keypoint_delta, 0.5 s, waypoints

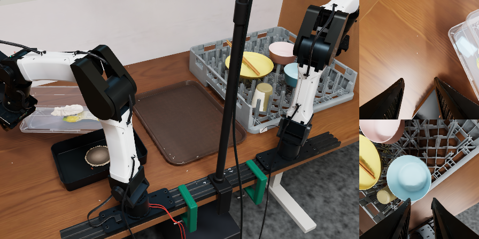R 477 589 1026, -8 95 31, 94 17 -28, 30. L -470 624 730, -45 87 20, 41 0 91, 42. Camera 811, 0 64 76, 100 0 0

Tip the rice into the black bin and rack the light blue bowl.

R504511505493501497500504492 L500500500499501495502501504
